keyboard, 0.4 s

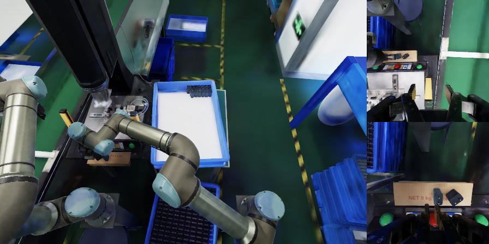R -449 1034 458, 1 99 12, -100 1 1, 13. L -664 733 495, 0 100 8, -100 0 1, 59. Camera 1070, 1 84 54, 100 -1 0

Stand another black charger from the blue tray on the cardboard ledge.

R> d103 r53 w8 x1
